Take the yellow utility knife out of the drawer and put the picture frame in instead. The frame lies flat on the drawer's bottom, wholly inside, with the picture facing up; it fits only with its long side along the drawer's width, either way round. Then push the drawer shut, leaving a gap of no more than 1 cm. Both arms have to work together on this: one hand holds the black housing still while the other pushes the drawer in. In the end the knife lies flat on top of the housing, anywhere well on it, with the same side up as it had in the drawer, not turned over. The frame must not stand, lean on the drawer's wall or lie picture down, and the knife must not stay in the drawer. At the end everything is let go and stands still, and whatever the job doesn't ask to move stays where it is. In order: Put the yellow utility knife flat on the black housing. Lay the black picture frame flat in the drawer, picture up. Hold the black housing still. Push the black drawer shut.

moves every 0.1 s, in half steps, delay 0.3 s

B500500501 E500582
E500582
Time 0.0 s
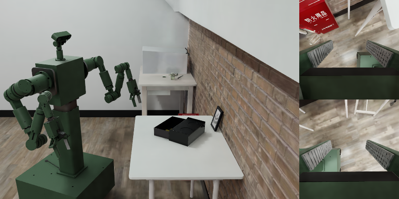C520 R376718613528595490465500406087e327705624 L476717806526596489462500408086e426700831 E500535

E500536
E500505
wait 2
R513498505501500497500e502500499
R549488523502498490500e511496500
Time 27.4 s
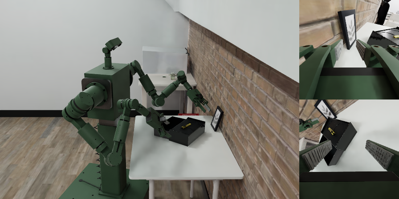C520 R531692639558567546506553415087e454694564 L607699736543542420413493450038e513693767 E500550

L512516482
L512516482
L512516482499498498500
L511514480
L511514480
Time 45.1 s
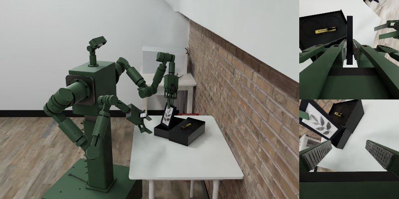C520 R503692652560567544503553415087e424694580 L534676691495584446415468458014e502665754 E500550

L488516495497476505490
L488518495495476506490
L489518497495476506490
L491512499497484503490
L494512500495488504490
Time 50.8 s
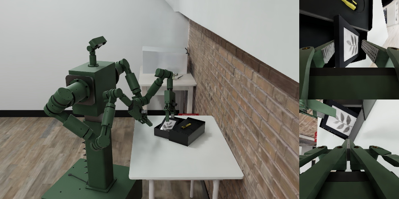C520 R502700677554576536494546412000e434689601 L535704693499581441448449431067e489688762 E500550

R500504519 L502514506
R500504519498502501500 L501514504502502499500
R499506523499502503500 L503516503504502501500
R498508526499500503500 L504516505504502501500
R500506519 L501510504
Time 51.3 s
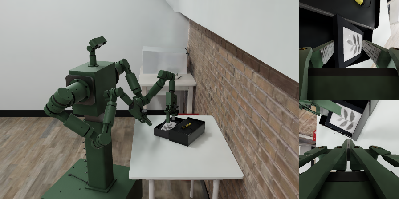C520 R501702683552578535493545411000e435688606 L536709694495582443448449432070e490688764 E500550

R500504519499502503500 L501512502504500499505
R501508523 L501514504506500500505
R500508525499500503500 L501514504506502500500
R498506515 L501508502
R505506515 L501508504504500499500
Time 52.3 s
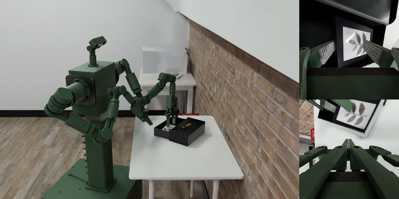C520 R502706695549581532490542410000e437685614 L537715696495587451446456428072e491688765 E500550

R514510512 L509498514511500494500
R515512514 L512494517512500492500
R511510509 L508484512508500493491
R506506505e511488494 L502474506501500497491
R505502503e512488492 L501472504502500499492
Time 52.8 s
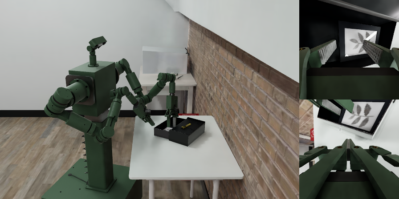C520 R506709698549581532489542410000e438683615 L538716700499592461444467424072e493686765 E500550

R507502502 L501474504
R505504503 L501474504499500498487
R503502503 L501472502499500498487
R503502503 L501472502500500500490
R503502503 L501474502
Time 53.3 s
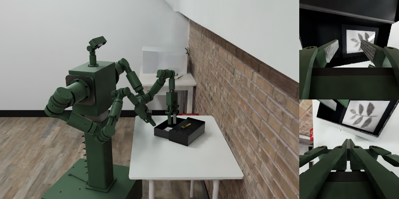C520 R508711700549581532490542410000e440681614 L539710703501593464443471423061e496682763 E500550

R503502503 L501476502
Re509490495 L501484502
R503502501e508490493 L500486500500500500488
R504502501 L500482500500500500488
L501482502500500500490
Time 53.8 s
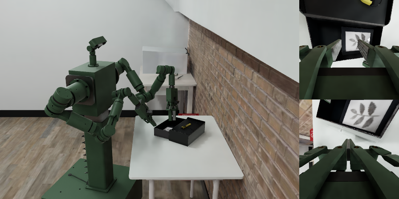C520 R509711701549581532489542410000e440681615 L539703703501593464443471423046e498678761 E500550

R503502501 L501484502
L500486500
R501500502 L500486500
R501500502 L501488502
R503502501 L501490502
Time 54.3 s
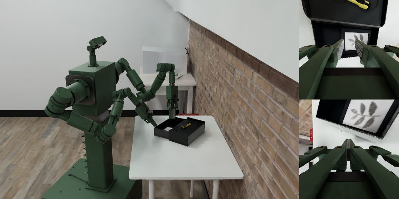C520 R509712701549581532489542410000e441680614 L539698704501593464443471423032e500675760 E500550

L498490501
L498492501
L500494500
R501500502 L500494500500500500495
L500494500500500500495
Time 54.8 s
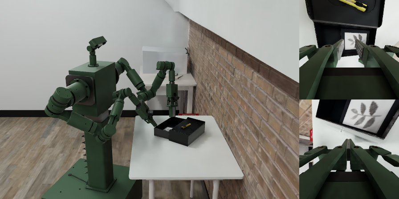C520 R510712701549581532489542410000e441680614 L539696704501593464443471423032e501674759 E500550

L500494500500500500495
R503500501 L500494500
R503502501 L500494500
L500496500
L500496500
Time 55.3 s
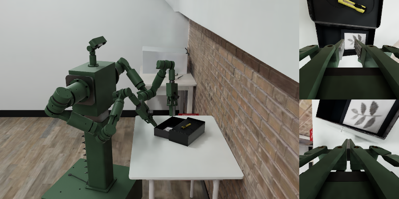C520 R510712702549581532490542410000e441680614 L539694704502593464443471423027e501673759 E500550

L499496503
L499496503
L500494500
R501500502 L500494500
L500496500
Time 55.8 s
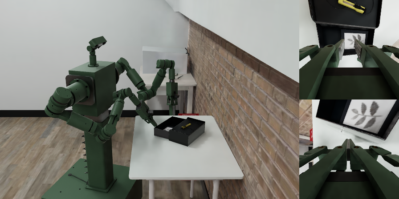C520 R510712702549581532490542410000e441679614 L539693704501593464443471423027e502672759 E500550

R501500502 L500496500
R503502501 L500496500
R500500500
hold
hold
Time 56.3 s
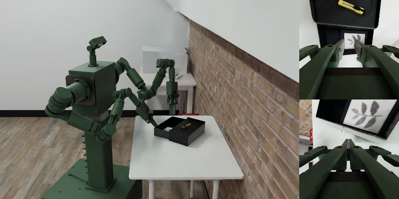C520 R510712702549581532490542410000e441679615 L539692704502593464443471423027e502671758 E500550

hold
L514502498501500497500e505496503
L553506494507498489500e518482511
L595510495513498481500e531466519
L624514507518498478500e537454524
L635514523521496474500e535450525
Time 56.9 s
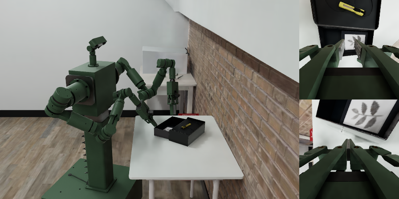C520 R510712702549581532490542410000e441679615 L542692704504594465443473422027e503669759 E500550

L619510532520496477500e528458523
L575504525512498486500e517472514
L529500512505500494500e506490505
L505500503
hold
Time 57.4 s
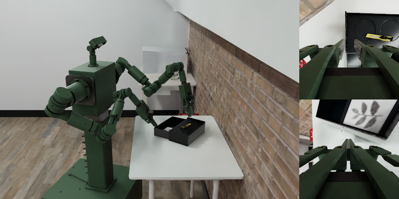C520 R510712702549581532490542410000e441679615 L573695707524595481442498419027e511659765 E500550

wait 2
L502504499
L501510497
L501508497
L502508499
L502508499
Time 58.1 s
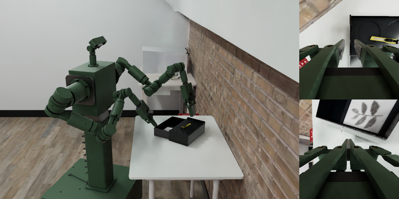C520 R510712702549581532490542410000e441679615 L576696708525595482442500419027e512658765 E500550

L501508497
L501508497
L500506500
L500506500
L502506499
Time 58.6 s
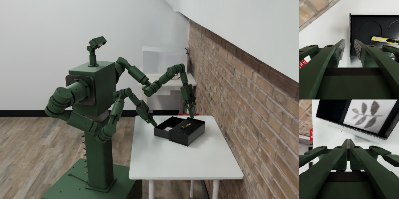C520 R510712702549581532490542410000e441679615 L576698708525595482442500419027e511659765 E500550

L502504499
L502504499
L500504500
L500504500
L502504499
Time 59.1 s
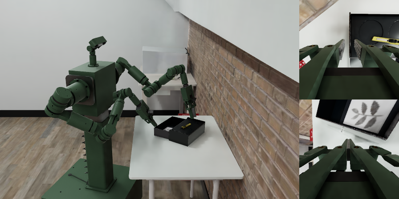C520 R510712702549581532490542410000e441679615 L576699707525595482442500419027e511660765 E500550

L502504499
L502506499
L502506499
L500504500
L500504500e495504491
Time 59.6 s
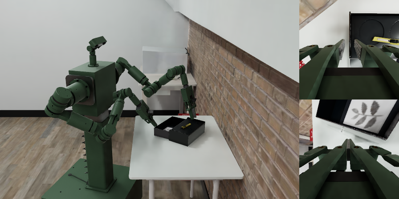C520 R510712702549581532490542410000e441679615 L577700707525595482442500419027e511660765 E500550

L502504499e495504491
L499502498500500500495
L500500500500500500495
L500500500500500500489
L500500500500500500489
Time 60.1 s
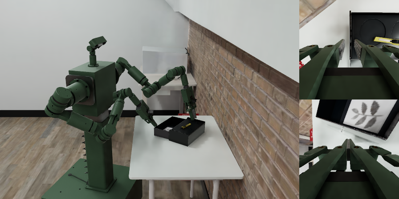C520 R510712702549581532490542410000e441679615 L577702707525595482442500419027e510661764 E500550

L500500500500500500489
L500500500500500500493
L500500500500500500495
L500500500500500500495
hold
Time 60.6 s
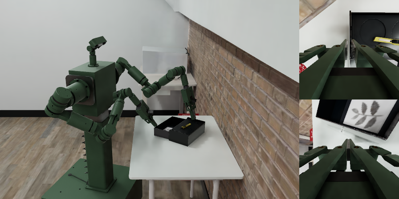C520 R510712702549581532490542410000e441679615 L577702707525595482442500419008e510661764 E500550

hold
hold
L500500500500500500505
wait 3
R505500496
R510500493
R517500486
R520500483
R517498486
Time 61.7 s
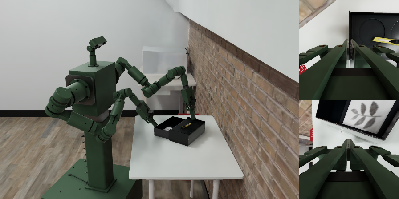C520 R511712702549581532490542410000e441679614 L577702707525595482442500419004e510661764 E500550

R519498486
R522498483
R522498483
R515500489
R517500486
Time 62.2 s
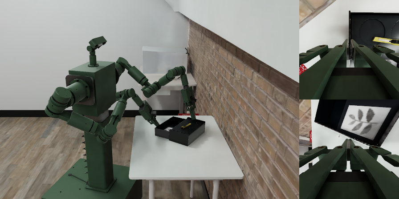C520 R516712698549581532490542410000e442678612 L577702707525595482442500419004e510661764 E500550

R522498483
R522498483e501500502
R520498485e497502505
R519500488
R522500485
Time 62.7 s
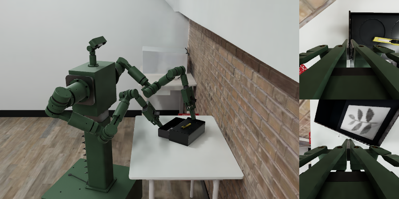C520 R521712694549581532490542410000e444677610 L577702707525595482442500419004e510661764 E500550

R522498483
R520498485
R512500492
R510500491e497504509
R513498489e497504509
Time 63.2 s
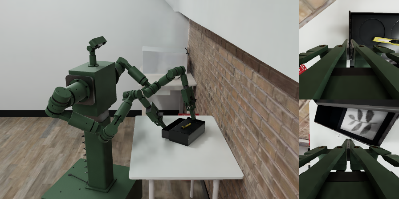C520 R527711690549581532490542410000e444677609 L577702707525595482442500419004e510661764 E500550

R512500492
R514500491
R512500492
R510498493
R510498493
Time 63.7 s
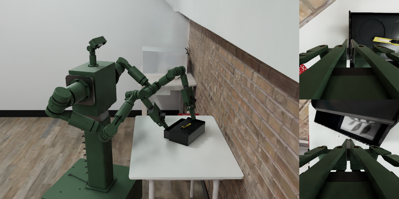C520 R530711687549581532490542410000e444677609 L577702707525595482442500419004e510661764 E500550

R508500493
R508500493e497504509
R506500494e495504512
R503500497
R505500496
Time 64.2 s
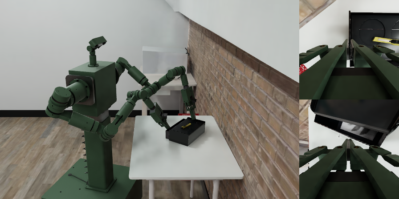C520 R533711685549581532490542410000e445676609 L577702707525595482442500419004e510661764 E500550

R505500496
R505500496
R505500496
R505498496
R503498497
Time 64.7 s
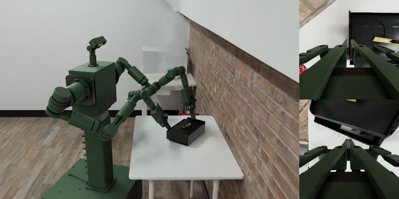C520 R534711685549581532490542410000e444676610 L577702707525595482442500419004e510661764 E500550

R503500497
R504500499e497504509
R503500497e497504511
R502500499
R504500499
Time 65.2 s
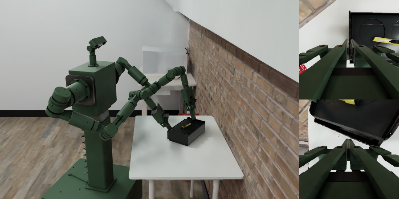C520 R535711684549581532490542410000e445676609 L577702707525595482442500419004e510661764 E500550

R503500497
R503500497
R503500497
hold
hold
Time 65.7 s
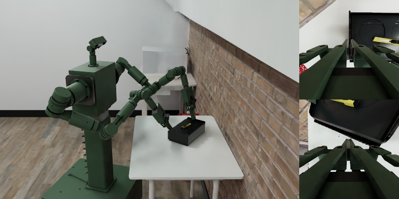C520 R536711683549581532490542410000e444676610 L577702707525595482442500419004e510661764 E500550

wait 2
R499500503 L500500500500500500514
R495500504
R487492506500502500514 L500500500500500500516
R480486510500502500507 L500500500500500500509
R486488509500500500506 L500500500500500500506
R489484506500498500513 L497488503500500500506
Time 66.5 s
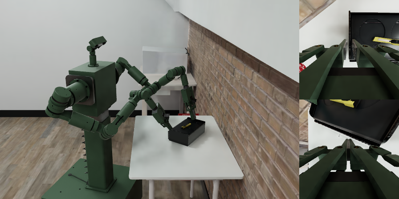C520 R536710683550581532489542410000e444676610 L577702707525595482442500419015e510661764 E500550

R489478504500500500513 L495476506500500500505
R489476504500500500511 L495474506
R489474504 L496474508
R489474504 L496474508
R489476504 L495474506
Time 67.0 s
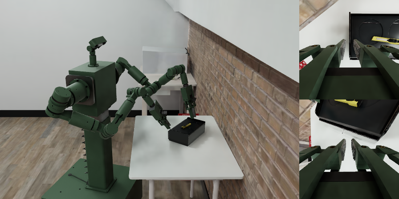C520 R532706685549581532489542410016e445675612 L576699708525595482442500419023e511660764 E500550

R492480502500500500509 L496474508
R492482502500500500509 L499474511
R492484502500500500507 L500476513
R494484502 L500476513
R496488501 L500482506
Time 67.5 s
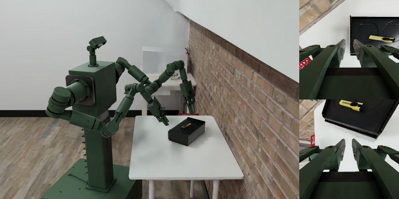C520 R529700685549581531489542410021e446673612 L575692710525595482442500419023e512657764 E500550

R498496501e496506508 L501492502
Re494506508
hold
hold
hold
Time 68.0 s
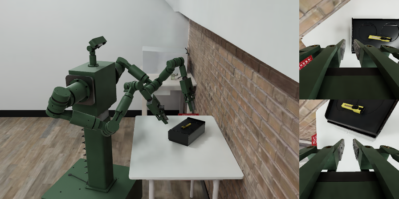C520 R528697685550581531489542410024e446673613 L575687712525595482442500419023e513655765 E500550

hold
hold
hold
hold
hold
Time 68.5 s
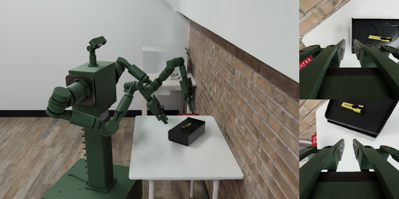C520 R528697685549581532489542410024e446673614 L575687712525595482442500419023e513655765 E500550

hold
hold
hold
hold
hold
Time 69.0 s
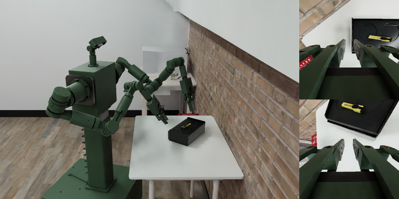C520 R528697685549581532489542410024e446673614 L575687712525595482442500419023e513655765 E500550

hold
hold
